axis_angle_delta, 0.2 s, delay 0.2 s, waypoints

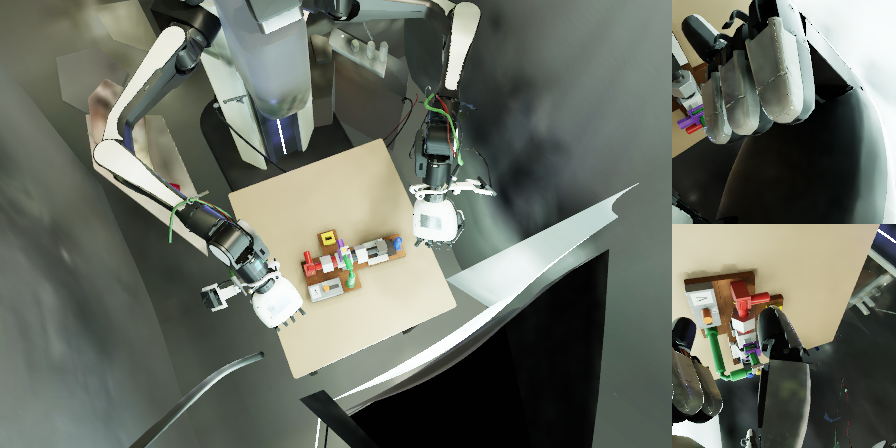R 502 -166 159, -34 55 -76, -94 -13 33, 54, tips 42 113 68, 46 34 75, 22 75 5, 35 74 -9, 46 75 -28. L 492 221 181, -34 -12 -93, 86 -43 -26, 55, tips 36 -114 75, 39 -34 77, 22 -73 14, 36 -74 -2, 51 -73 -16. Camera 766 -135 1452, -26 10 -96, 37 93 0

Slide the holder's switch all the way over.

right position: -0.5 -0.4 1.6; rotation: 0.09 -0.79 0.61 4.1; gripper: 6.0; thumb: 0.0 0.0 0.0; index: 0.0 0.0 0.0
left position: 0.1 -0.3 0.0; rotation: -0.23 -0.75 -0.62 0.4; gripper: 6.0; thumb: 0.0 0.1 0.0; index: 0.0 -0.1 0.0; middle: 0.0 0.0 0.0
